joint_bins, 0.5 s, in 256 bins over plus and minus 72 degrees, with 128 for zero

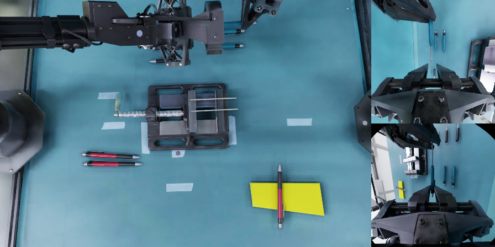R joints -48 19 5 35 77 -55, 220 -112 124, -47 33 -82, 87 0 -50, 8. L joints 18 15 13 36 35 -4, 214 14 111, 47 -35 -81, -87 -2 -50, 23. Camera -156 1 782, 22 3 -98, -1 -100 -4

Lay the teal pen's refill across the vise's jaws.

128 128 128 128 128 128 0 128 128 128 126 128 129 0
